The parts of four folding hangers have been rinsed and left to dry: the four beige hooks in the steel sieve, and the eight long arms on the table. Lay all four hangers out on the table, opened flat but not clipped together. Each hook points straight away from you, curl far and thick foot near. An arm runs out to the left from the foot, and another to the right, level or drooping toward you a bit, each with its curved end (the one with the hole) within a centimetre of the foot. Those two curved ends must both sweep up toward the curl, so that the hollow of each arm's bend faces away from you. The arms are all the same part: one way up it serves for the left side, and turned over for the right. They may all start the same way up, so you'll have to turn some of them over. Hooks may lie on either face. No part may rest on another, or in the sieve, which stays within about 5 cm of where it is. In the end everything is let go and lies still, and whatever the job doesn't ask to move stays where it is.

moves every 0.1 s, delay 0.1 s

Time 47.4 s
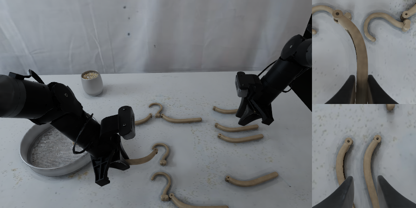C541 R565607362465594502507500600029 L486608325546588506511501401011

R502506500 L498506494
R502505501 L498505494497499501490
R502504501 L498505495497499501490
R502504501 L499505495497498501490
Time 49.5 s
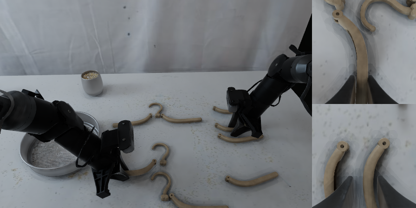C541 R561620362466594501505500600029 L485617324547588505512500401011

R498500501501501501470 L504499504
R498499501501501501470 L503500504
R498498500500501501484 L502500504501500499518
R498497500500501501488 L502499504501500499518
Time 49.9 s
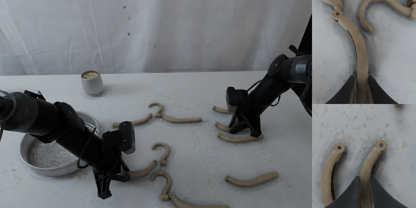C541 R561620363466594503505499600012 L486618324547588505512500401013

R498494500500501501488 L502498503501500499514
R498490500500501501489 L502498504
R497482498 L500492503
R495474497500502500490 L497487503
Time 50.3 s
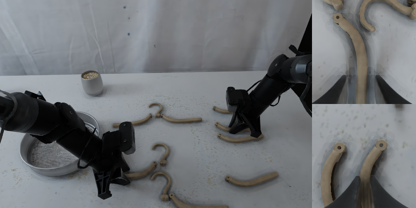C541 R561619363466594503505499600012 L486618324547588505512500401028

R485470492500503499490 L491476503
R477470489500504498490 L487465503
R461477478500505498490 L479459511500494500500
R451483471500507499490 L475456518499488501500
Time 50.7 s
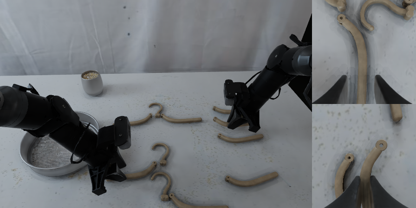C541 R557612360468595504508499600012 L483612324547588506513500401028

R447487464500508499490 L465459528497478503500
R447488462501509500490 L456462534496471505500
R451490458502509500490 L447471538495464507500
R455491456502509500490 L441478539495460508500
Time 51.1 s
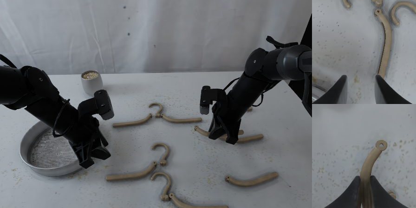C541 R539609346470595504513500599012 L471601333541590513536497407028

R463494459502508501490 L438490538497459507500
R469496462502508501490 L438499537498460506500
R479501472502506501490 L450508534500467504500
R484503480502505501490 L461512533502473503500
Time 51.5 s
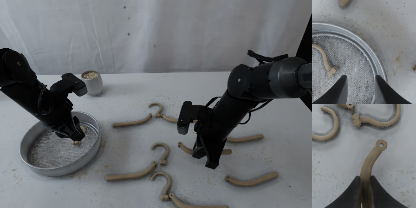C541 R527608331471596506519500598012 L452599344525594522573497431028

R491504490501503501490 L479511528503484501500
R493503496 L492508524504492500500
R496501500 L499503517504497500500
R497500501501502502490 L500500513504499500500
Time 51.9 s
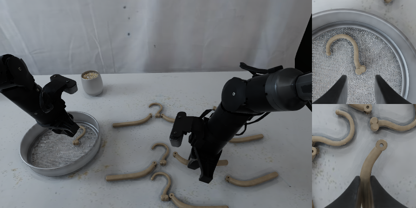C541 R525610327472596507519499598012 L445604351519595527584498446028

R498499501 L501498509503499500500
R498498501 L501496508
R498498501 L501496506
R498498501 L500496506
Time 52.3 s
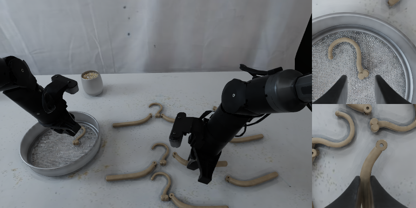C541 R524611326471596507520499598012 L445605352519594528584499446028

R498498501 L500496506
R499498501 L500496506
L500497505
L500498503
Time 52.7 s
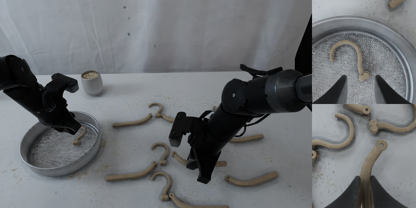C541 R524611327471595507521499598012 L445604353519594529584500446028

hold
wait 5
R499501501 L500501500
R499502502499499500490 L501503501
R498505504498498501490 L503510503499501499500
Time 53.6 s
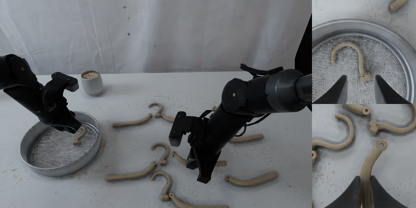C541 R524610327470595508521499598012 L445604353519594530584500446028

R497508506497497501490 L505517505
R497511505496497501490 L507525507
R499513504496498501490 L508530509
R500515501497499500490 L508529509
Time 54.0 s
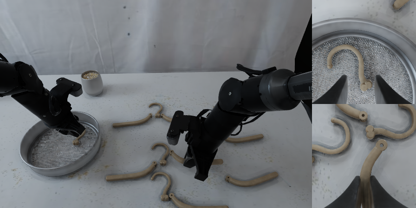C541 R522612329469595506519500598012 L446611355519594528584499446028

R501516499 L506526508
R499513500 L505516505
R496509500 L503509503
R496507499 L502503502
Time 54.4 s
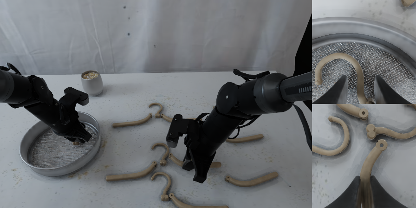C541 R522615329469595504519502598012 L448618357519594528584499446028

R498506499 L502503500
R499507500 L502501500499500500471
R500507500 L502499500500500500471
R500507499499499500518 L501498499500500500485
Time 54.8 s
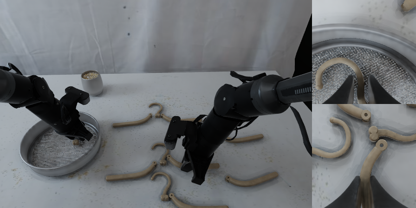C541 R521616328469595504519502598012 L448618358519594530584500446011

R501506499499499500518 L500497499500500500493
R501506499499499499514 L498493497500500500493
R502506498 L498489495499500500493
R503501498 L495475492
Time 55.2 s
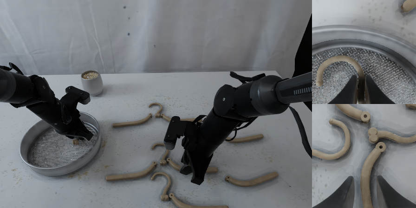C541 R521616328468595504518502598028 L448618358519594530584500446008

R504496498 L493462489
R511486499500498498500 L504449491
R517478500501497498500 L514443494499501500493
R531477496502493495500 L531455503
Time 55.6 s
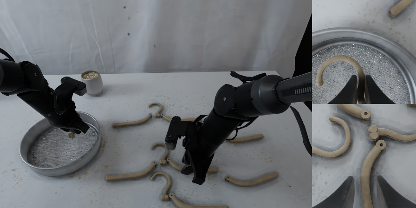C541 R522615328469595504517501598028 L449607356519594529584500446008

R542481492502489492500 L547469508497501500493
R554487489502483488500 L562487513
R561492487502479485500 L570501515497499500493
R564494485502477484500 L576510511498499500493
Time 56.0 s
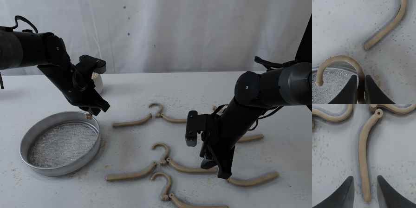C541 R535609327476597504506497600028 L465597362520594529583500444008

R566494484501477484500 L578513508499498499493
R563495482500478485500 L578513501
R559496481499480485500 L576514496500498499493
R546500483498484488500 L561517492
